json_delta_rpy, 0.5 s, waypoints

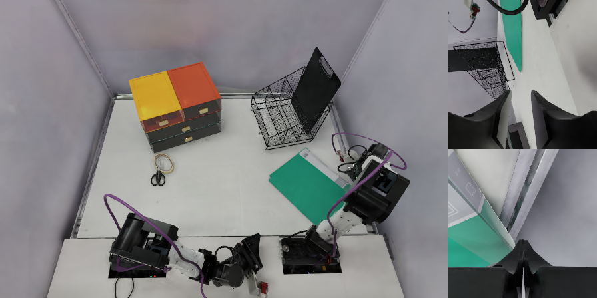R 219 -566 35, 14 -32 -94, 35 -87 35, 0. L 20 -108 82, 45 -83 -34, -22 27 -94, 23. Camera -162 9 970, 53 -1 -85, -2 -100 0

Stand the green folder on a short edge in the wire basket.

{"right": {"position": {"x": -2.9, "y": 10.3, "z": -16.2}, "rotation": {"roll": -0.9, "pitch": -1.3, "yaw": 0.0}}, "left": {"grip": 0.27}}
